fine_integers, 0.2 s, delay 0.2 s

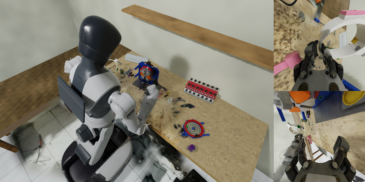R 434 -52 147, 38 68 -63, -10 -64 -76, 100. L 361 425 111, 47 63 -62, 75 8 66, 8. Camera -269 -590 1164, 47 43 -77, 67 -74 0
43374,-5206,14746,-22538,3183,-3921,9954,36051,42516,11093,16164,22897,13671,775

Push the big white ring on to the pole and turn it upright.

43375,-5198,14758,-22546,3178,-3928,10015,35424,36926,10506,16779,21209,15736,0
